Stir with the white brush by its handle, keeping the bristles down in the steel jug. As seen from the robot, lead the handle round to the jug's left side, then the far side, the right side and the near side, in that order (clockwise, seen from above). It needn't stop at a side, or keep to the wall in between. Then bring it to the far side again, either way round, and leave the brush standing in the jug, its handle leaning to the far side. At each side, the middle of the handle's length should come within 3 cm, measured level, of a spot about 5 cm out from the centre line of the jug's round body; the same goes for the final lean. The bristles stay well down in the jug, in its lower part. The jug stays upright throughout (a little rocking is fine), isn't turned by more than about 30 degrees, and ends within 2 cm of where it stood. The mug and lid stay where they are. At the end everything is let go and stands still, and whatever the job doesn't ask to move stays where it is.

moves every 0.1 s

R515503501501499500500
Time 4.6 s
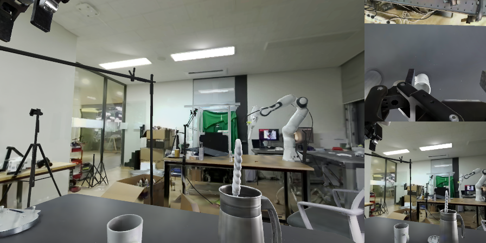C495 R438465313497600492405500532088e401406206

R529505503503498500500
R544508504504496499500
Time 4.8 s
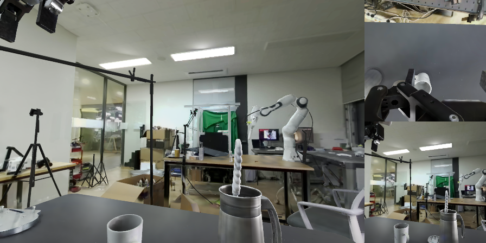C495 R442466313497600493405499531088e402405206

R538508503504497499500
R539510503504496499500
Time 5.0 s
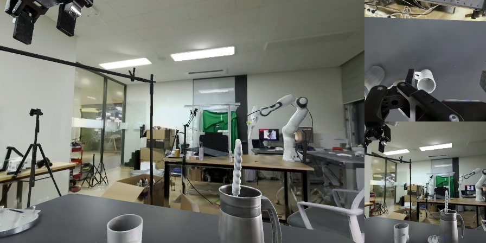C495 R448466314496600495405498531088e403405207

R541510504504496498500
R547511504505495498500
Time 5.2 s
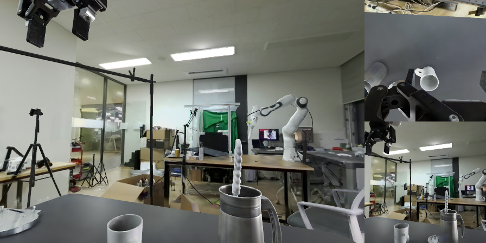C495 R453468314497600497404498529088e404404208

R537509503503496498500
R538510503503496498500
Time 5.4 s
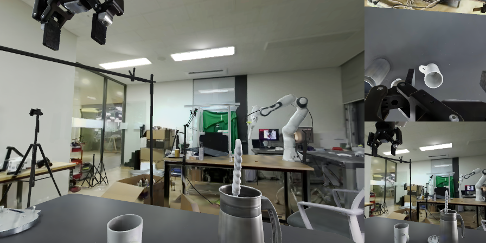C495 R459469315497600499404497528088e405404209

R541511504504496498500
R547511505505495497500
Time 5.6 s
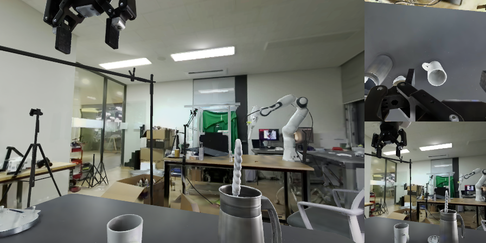C495 R464470316497600501404497526088e406403211

R537509502504496498500
R539509502503496498500
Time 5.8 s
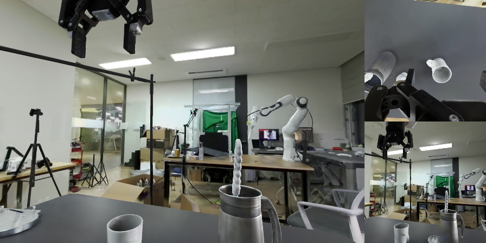C495 R470472316497600503403497525088e407402212

R541509504504496498500
R548510506504495497500
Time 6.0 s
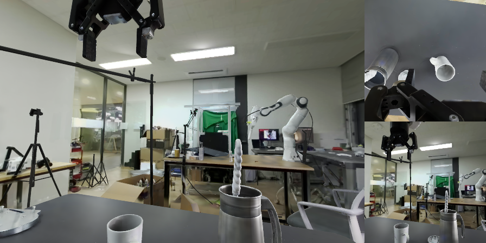C495 R475473316498600505403497523088e408402214

R538507504503496498500
R540507505503496498500
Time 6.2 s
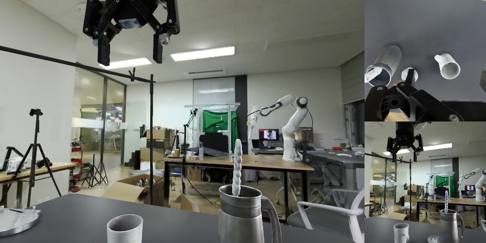C495 R480475317498600507402496522088e410401215

R543507507504495497500
R550508508504495497500
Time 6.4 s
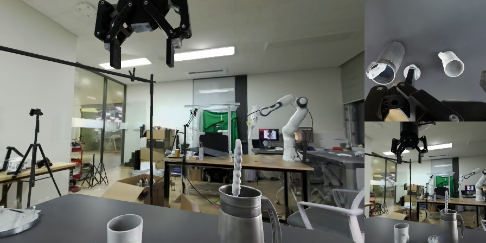C495 R485476318498600509402497520088e412400217

R540506505503496498500
R541507505503496498500
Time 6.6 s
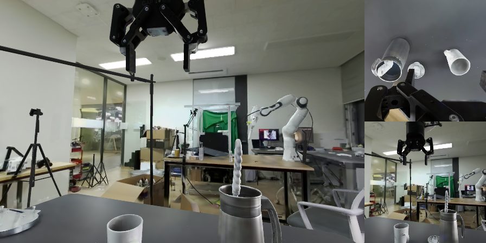C495 R491478318499599510402497518088e414400220

R543508508504496498500
R548509509505495498500
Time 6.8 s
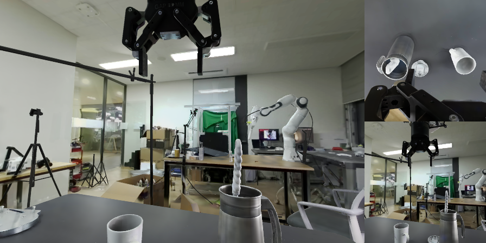C495 R497479318500599512401498517088e416399222

R537507508504496499500
R537509510504496500500
